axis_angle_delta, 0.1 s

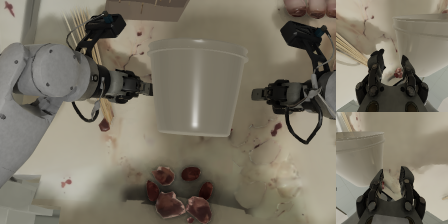R 457 -123 71, 18 55 -81, 11 -83 -54, 45. L 454 110 67, 17 -55 -82, -11 -84 54, 44. Camera 187 36 995, 24 2 -97, 8 -100 0

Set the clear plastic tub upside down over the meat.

right position: -0.2 -0.8 -0.1; rotation: -0.05 -1.00 0.06 9.6; gripper: 4.5
left position: 0.0 0.7 -0.1; rotation: 0.02 -1.00 0.00 9.5; gripper: 4.5
